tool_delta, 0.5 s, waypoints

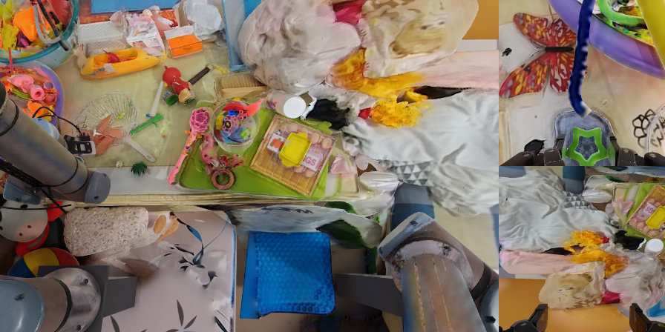R 482 324 296, 1 87 49, -100 2 -1, 87. L -587 924 310, -32 94 8, 24 0 97, 48. Camera 958, 0 95 31, 100 0 0

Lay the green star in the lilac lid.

R500500500500500500501 L500500504500500500460
